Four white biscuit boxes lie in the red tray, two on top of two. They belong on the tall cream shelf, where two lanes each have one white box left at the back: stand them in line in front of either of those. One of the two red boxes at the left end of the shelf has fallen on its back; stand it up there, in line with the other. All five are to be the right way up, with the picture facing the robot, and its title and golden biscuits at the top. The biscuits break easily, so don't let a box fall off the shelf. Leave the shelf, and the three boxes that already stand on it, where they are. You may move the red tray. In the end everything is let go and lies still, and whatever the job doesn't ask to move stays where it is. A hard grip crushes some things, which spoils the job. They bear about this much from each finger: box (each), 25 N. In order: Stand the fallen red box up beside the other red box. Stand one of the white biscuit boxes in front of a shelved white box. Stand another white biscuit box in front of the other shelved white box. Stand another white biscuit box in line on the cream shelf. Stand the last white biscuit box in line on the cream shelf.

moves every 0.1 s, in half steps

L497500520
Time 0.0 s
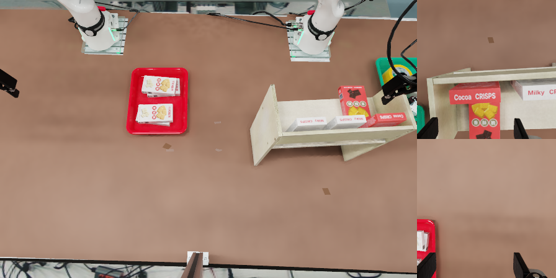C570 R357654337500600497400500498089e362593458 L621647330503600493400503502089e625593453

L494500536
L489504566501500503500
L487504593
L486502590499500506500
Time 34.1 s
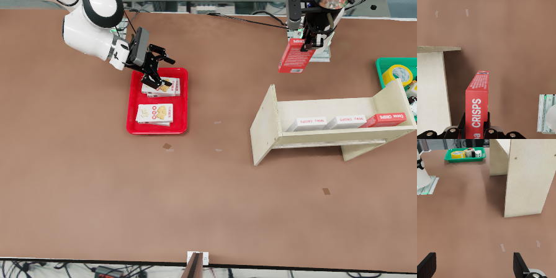C570 R468696383582558495492504400089e369592471 L569653380503600503502497600022e618593484

R467516489500496526500 L588512496492494509500
R476510490499496521500 L570512497493496507500
R477512488499498521500 L575512497493496507500
R475518487500496523500 L580510496491496506500
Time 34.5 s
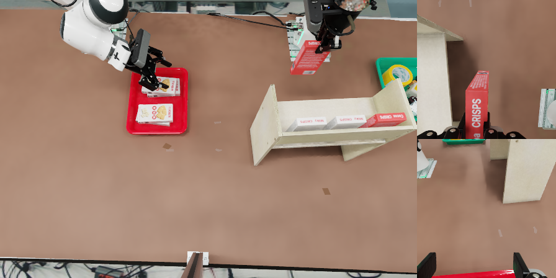C570 R464699381574567496493502400089e369592471 L579654379502600503499497600022e620594488

R471524486500496526500 L592510492490496505500
R477518488502498520500 L577510494491498504500
R478522486502498520500 L582510493491498504500
R476526482501496524500 L585512492490498501500
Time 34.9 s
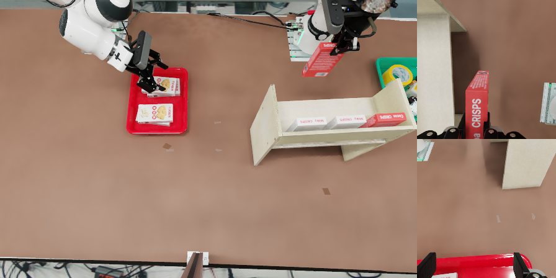C570 R460701380566575497494501400089e369592471 L591654377500600502497498600022e621594491

R472532480502496527500 L597512488490498501500
R483526482502496520500 L578510492492498502500
R483528482502498520500 L581510492491498504500
R477530481501496524500 L585510489492498502500
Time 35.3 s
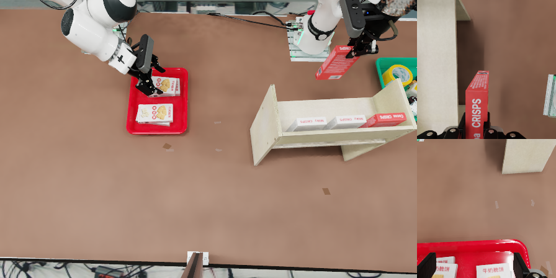C570 R457704378558582497496500400089e370592469 L602655375500600501495499600022e621595492

R472534480502496527500 L597512485490498501500
R480526483503498521500 L577510489492500502500
R480528483502498523500 L571512476492500502500
R477532481503496525500 L570512464492500502500
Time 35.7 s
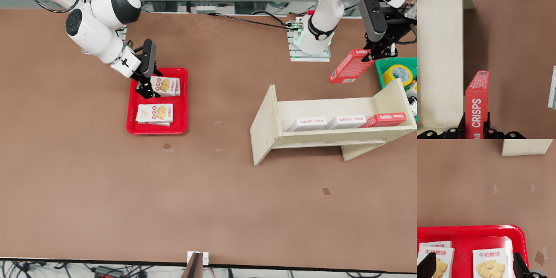C570 R454708376547588498498499400089e371592466 L613655372500600499494501600022e622594492

R472536480504496528500 L576512451493500500500
R471538479504496528500 L562514428
R469540481504496528500 L543514409
R468540480504496531500 L527510392
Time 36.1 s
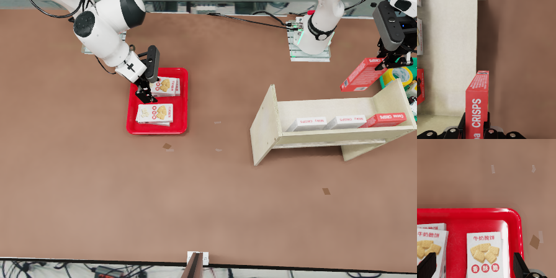C570 R450712373534594497499497400089e373593463 L622657365500600497493503600022e623593487

R475532487505496522500 L516506411
R476532490507496523500 L513504407
R471536489507496526500 L513502404
R465540488507496530500 L515500396
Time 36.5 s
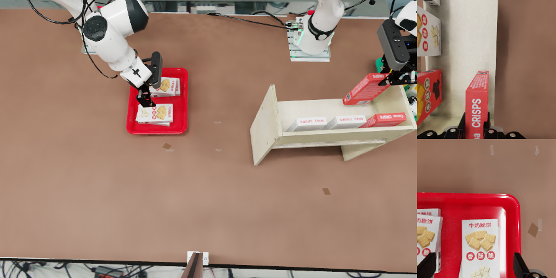C570 R446717371523597497501497400089e375594458 L622658353500600497493503600022e624592474

R460556482505496536500 L516508392
R456570480505496541500 L516516392
R465558485506498532500 L513514419
R476560490508498521500 L511516441
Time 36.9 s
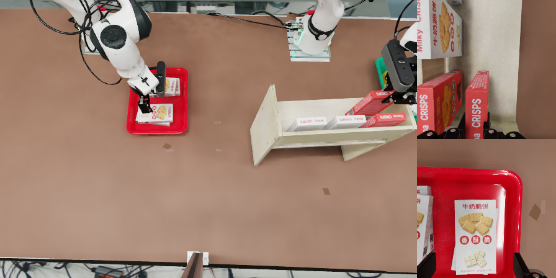C570 R442725368507600497503497400089e377596451 L623660340500600498494502600022e625592462

R484558492508498514500 L510512461
R483554494506500513500 L510508476
R483550494504500512500 L510506480
R484538492504500509500 L510504485
